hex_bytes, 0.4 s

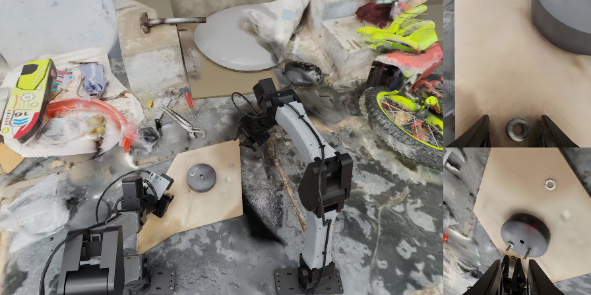R 79 734 535, -49 87 8, 64 43 -63, 21. L -171 886 406, 36 69 63, 86 0 -51, 39. Camera 907, 2 82 57, 100 -3 0

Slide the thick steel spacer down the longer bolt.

800800800800800800C7E7FF8028007F87FB815B8D
